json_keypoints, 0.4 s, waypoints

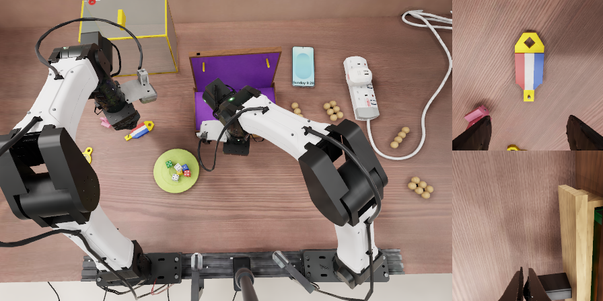R 316 7 29, 1 2 -100, 99 -12 0, 0. L 375 294 99, -1 0 -100, -84 -54 1, 54. Camera 63 33 785, 30 0 -95, -1 -100 -1
{"right": {"points": [315.4, 4.6, 149.3, 306.2, 8.4, 29.3, 326.1, 6.0, 29.3]}, "left": {"points": [376.2, 293.8, 218.6, 343.5, 273.7, 99.0, 406.0, 313.7, 98.2]}}

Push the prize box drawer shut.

{"right": {"points": [322.4, 1.8, 146.7, 313.8, 5.3, 26.6, 333.7, 3.0, 26.8]}, "left": {"points": [376.2, 293.8, 218.6, 342.9, 273.3, 99.0, 406.6, 314.1, 98.2]}}
